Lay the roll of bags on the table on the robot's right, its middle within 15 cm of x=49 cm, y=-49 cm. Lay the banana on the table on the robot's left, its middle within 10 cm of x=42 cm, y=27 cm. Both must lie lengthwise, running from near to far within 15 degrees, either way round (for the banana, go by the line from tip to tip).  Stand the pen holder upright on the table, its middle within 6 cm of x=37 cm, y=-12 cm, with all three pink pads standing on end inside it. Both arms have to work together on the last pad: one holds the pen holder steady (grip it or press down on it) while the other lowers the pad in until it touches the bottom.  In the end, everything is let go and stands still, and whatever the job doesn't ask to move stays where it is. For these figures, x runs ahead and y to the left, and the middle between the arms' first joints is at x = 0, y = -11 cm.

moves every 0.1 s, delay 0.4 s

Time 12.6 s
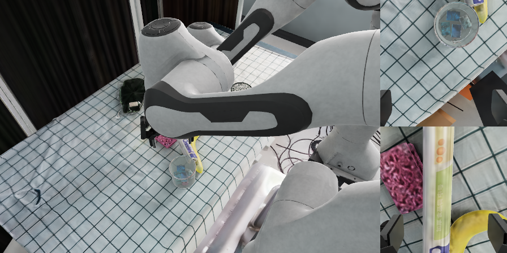C550 R491694425483597484590522538070e592564414 L486648359501600500599499514085e581558290

R481519497499502502500
R483512499
R485508500
R487507501
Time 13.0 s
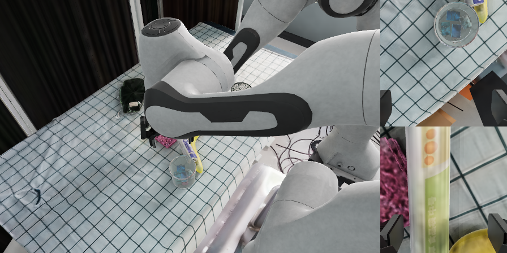C550 R489709422482597482590523536070e584571418 L486648359501600500599499514085e581558290

R488507501
R490507500
R493506500
R496504500
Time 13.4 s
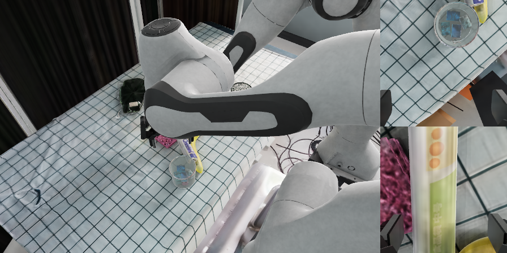C550 R487711421482597482590524536070e581573419 L486648359501600500599499514085e581558290

R498501500
hold
R501498500
R501498500
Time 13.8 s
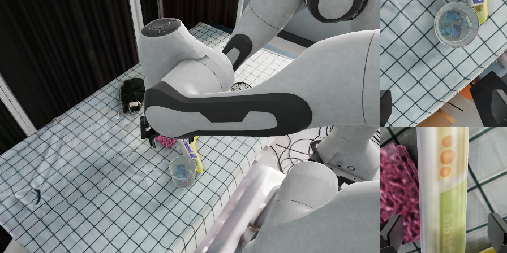C550 R485713421481596482590525535070e580575419 L486648359501600500599499514085e581558290

R502498500
R502498500
R502498500
R502498500
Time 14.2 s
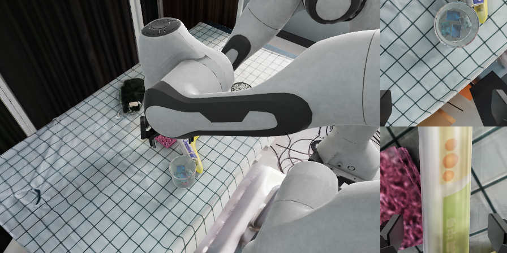C550 R484713422480596482590525534070e579575419 L486648359501600500599499514085e581558290

R502498500
R502498500
R502498500
R502498500
R502498500
R502499499
R502499499
R503500499
R503500499
R502500499
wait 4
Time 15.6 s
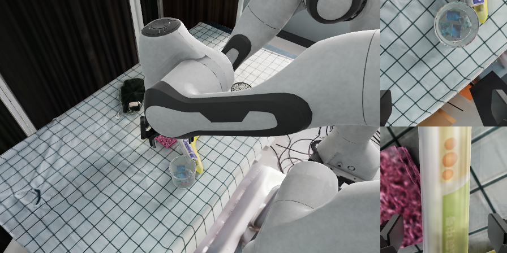C550 R485713422480596482590525535070e579575419 L486648359501600500599499514085e581558290

R500500500499500500460
R500500500499500500460
R500500500499500500460
R500500500500499500460
R500500500500499500460
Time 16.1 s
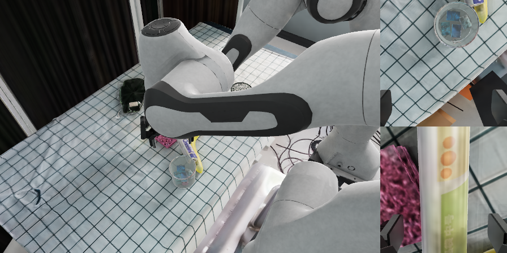C550 R485713421480596482590525535068e579575419 L486648359501600500599499514085e581558290

R500500500500499500461
R500500500500499500464
R500500500500499500464
R500500500500499500464
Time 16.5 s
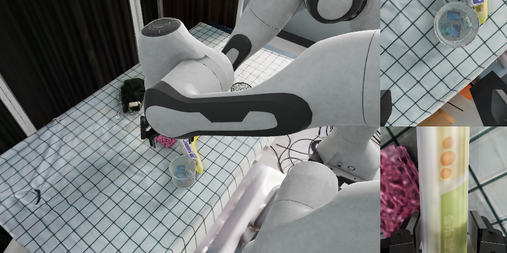C550 R485713421480596482591525534038e579575419 L486648359501600500599499514085e581558290

hold
hold
hold
hold
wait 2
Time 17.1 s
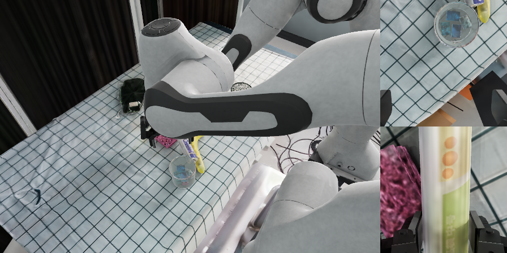C550 R485713421480596482591525534036e580575419 L486648359501600500599499514085e581558290

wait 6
R500488501
R500475501
R505454507501497499490
R510437514502496499490
R524429529504493499490 L503507509
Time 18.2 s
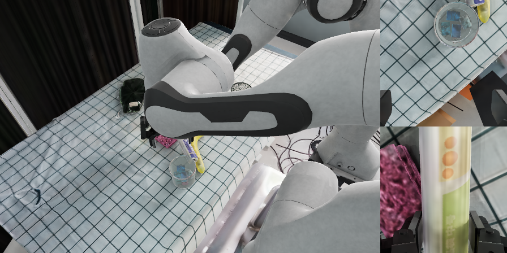C550 R485713421480596482590525535036e580574419 L486648359501600500599499514085e581558290

R536429541505492498490 L506514518
R551442552506491497490 L512528535
R560455559506490497490 L517539548
R564470563506489497490 L523549559500498499500
